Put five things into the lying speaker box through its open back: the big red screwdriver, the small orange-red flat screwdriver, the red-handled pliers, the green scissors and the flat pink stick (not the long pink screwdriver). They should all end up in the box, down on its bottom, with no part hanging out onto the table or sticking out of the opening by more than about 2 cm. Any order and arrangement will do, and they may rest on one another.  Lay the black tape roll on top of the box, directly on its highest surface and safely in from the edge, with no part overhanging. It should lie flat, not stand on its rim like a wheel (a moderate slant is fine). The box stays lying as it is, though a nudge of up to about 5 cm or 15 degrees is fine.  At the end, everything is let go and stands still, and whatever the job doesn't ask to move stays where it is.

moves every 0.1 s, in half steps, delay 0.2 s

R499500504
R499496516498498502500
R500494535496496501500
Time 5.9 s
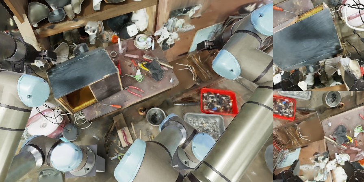C562 R578637376496587549400499493088 L398637363497587549400501493088

R498490558496494501500
R492494580494492501500
R482498600493490503500
R470506621489488502500
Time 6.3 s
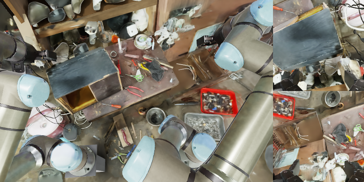C562 R577636385493588547401498490088 L398637363497587549400501493088

R452518640489488502500
R431534658489486502500
R406554670490486500500
R377572675488486500500
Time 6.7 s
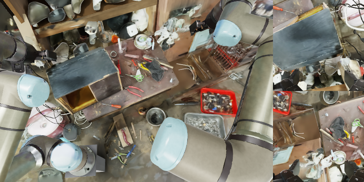C562 R571638405489591541401496484088 L398637363497587549400501493088

R347594674488486498500
R318616664490486498500
R293636648491484494500
R272650626491486494500
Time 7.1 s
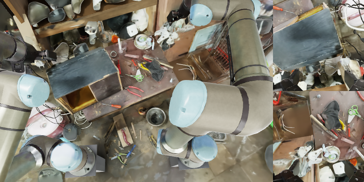C562 R543655440486594532404494474088 L398637363497587549400501493088

R257662598493486495500
R252672569495486495500
R257674541495486493500
R272670516497488493500
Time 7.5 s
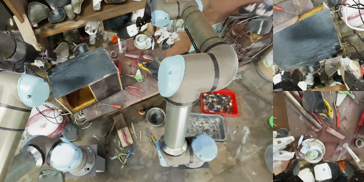C562 R506679458486595527406496467088 L398637363497587549400501493088

R292658495497490495500
R319642479499492496500
R352618475499492496500
R392590477
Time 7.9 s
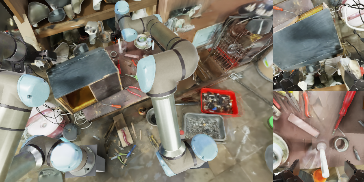C562 R466710461488596524409499460088 L398637363497587549400501493088

R436556484
R473524493
R492506499
hold
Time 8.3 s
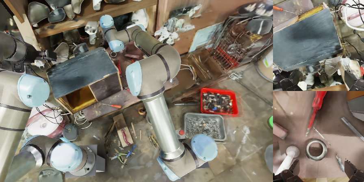C562 R448725457489597523410500457088 L398637363497587549400501493088

hold
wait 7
R510506500500500500481
R520512500500500500481
R531518497500500500481
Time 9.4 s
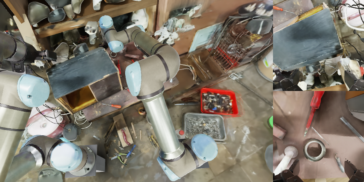C562 R447725457489597523410500457087 L398637363497587549400501493088

R522506500
R513512498
R504520501
R504530499
